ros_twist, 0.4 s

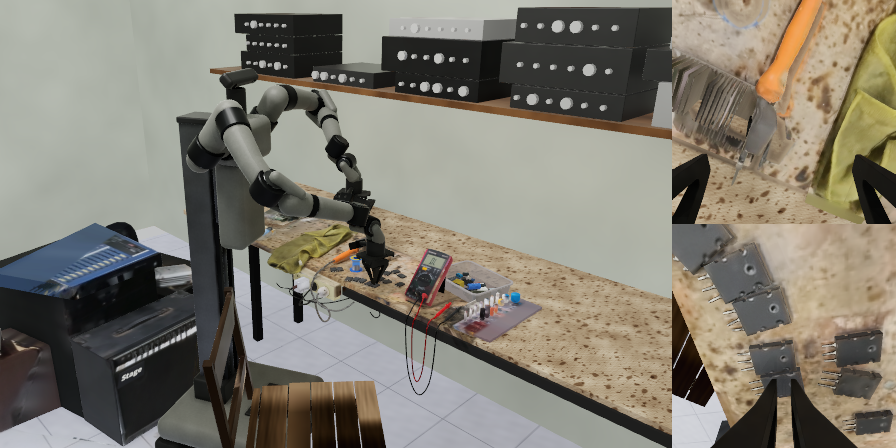R 450 -20 19, 0 0 -100, 54 84 0, 9. L 303 194 136, -2 0 -100, -100 -3 2, 89. Camera 943 -1639 819, -34 88 -34, 93 36 0

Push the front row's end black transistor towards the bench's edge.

right_twist: {linear: {x: -0.001, y: -0.002, z: -0.011}, angular: {x: 0.00, y: 0.00, z: 0.00}}
right_gripper: {position: 0.008}
left_twist: {linear: {x: 0.000, y: 0.000, z: 0.000}, angular: {x: 0.00, y: 0.00, z: 0.00}}
left_gripper: {position: 0.089}
